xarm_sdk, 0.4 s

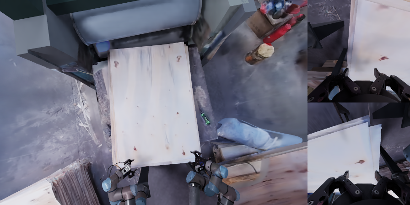R 315 -221 196, 24 58 -78, -93 36 -2, 88. L 353 306 188, 6 -62 -79, 100 8 1, 88. Camera 778 36 1390, 10 -2 -99, -21 -98 0
right.set_servo_cartesian([315.2, -221.2, 195.7, -178.4, 38.7, -110.0])
right.set_gripper_position(850)
left.set_servo_cartesian([352.6, 306.0, 188.3, 179.0, 38.2, 94.0])
left.set_gripper_position(850)

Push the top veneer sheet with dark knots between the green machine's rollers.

right.set_servo_cartesian([310.3, -208.7, 170.6, -177.5, 39.5, -102.2])
left.set_servo_cartesian([351.7, 299.4, 165.8, 177.4, 39.1, 83.5])
